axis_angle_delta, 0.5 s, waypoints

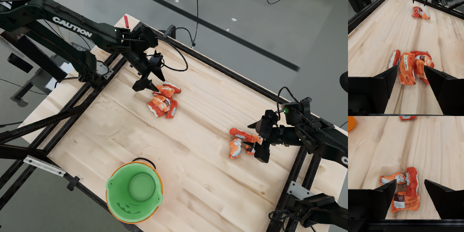R 133 -200 59, -14 55 -82, 98 17 -6, 63. L 121 195 74, 0 -69 -72, -96 -20 20, 54. Camera -119 -28 703, 24 16 -96, 54 -84 0

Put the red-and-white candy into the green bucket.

right position: 0.4 -0.2 -0.3; rotation: -0.78 -0.29 -0.56 1.3; gripper: 6.2
left position: 0.0 0.0 0.0; gripper: 5.5
